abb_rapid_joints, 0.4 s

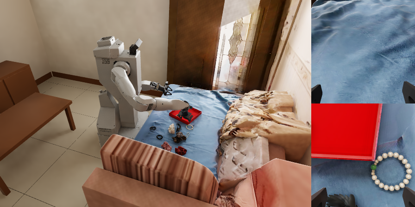R joints -80 -56 102 91 -50 -45 34, 620 -244 81, 14 28 -95, 88 -48 -2, 85. L joints -31 4 2 -127 3 25 0, 445 244 73, 94 0 -34, -1 -100 -2, 89. Torso joints -625. Base. Camera 555 -1785 1302, -12 82 -56, 99 14 0
T_ROB_R: MoveAbsJ [-80.4,-56.3,102.3,91.1,-50.0,-44.9,34.1], vmax, fine, tool0;
T_ROB_R: g_MoveTo 85.4;
T_ROB_L: MoveAbsJ [-31.4,4.2,2.2,-126.9,3.2,25.3,-0.1], vmax, fine, tool0;
T_ROB_L: g_MoveTo 89.3;
Set_torso [-625.0];
Set_base [0.0,0.0,0.0];

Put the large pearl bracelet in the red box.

T_ROB_R: MoveAbsJ [-78.1,-56.5,98.1,86.5,-41.9,-41.4,41.9], vmax, fine, tool0;
T_ROB_R: g_MoveTo 86.5;
